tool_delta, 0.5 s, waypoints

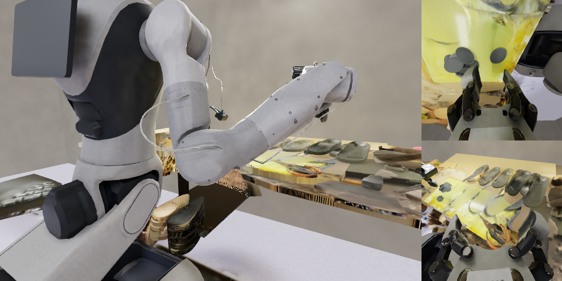R 292 42 718, 17 30 94, 98 5 -19, 126. L -34 168 1025, 12 99 -10, -41 -4 -91, 48. Camera 235, 0 17 99, 100 1 0

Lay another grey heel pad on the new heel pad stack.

L453418492484532484501
